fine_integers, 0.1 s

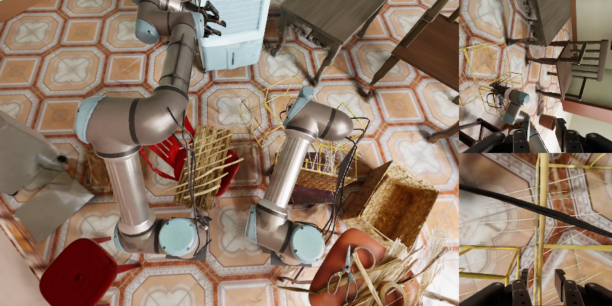R 761 -337 188, 7 -4 -100, 82 58 3, 38. L 769 124 818, 12 -86 -49, 18 -47 87, 37. Camera -22 58 1471, 38 0 -93, 6 -100 2
76148,-33681,18835,14106,27174,-129,3766,76892,12373,81800,20671,2616,97,3664

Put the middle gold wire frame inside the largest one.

75868,-34206,21570,14109,27237,-146,3995,76885,12376,81811,20674,2616,98,3595
